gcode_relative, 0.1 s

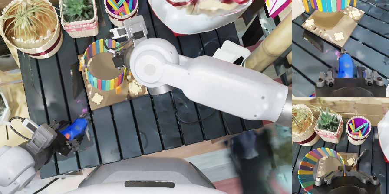R 434 65 186, 35 25 -90, 41 -91 -9, 4. L 248 205 37, 38 -33 -86, -66 -75 -1, 55. Camera 122 4 1240, 18 0 -98, 1 -100 0

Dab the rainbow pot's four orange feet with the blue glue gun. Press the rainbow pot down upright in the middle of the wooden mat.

T1 G91 G1 X0.7 Y-0.8 Z-10.4 A-1.0 B-0.3 C0.0 S0.0
T2 G91 G1 X0.7 Y-0.5 Z-3.0 A0.0 B0.0 C0.0 S15.2
